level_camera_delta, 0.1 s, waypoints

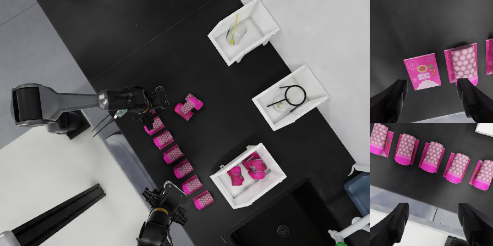R -56 786 -194, 10 98 19, 81 3 -59, 60. L -149 877 108, -2 100 -5, 33 -4 -94, 60. Camera 935, 0 100 7, 100 0 0

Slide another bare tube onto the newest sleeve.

R500500500499501499499 L580483515506567485499
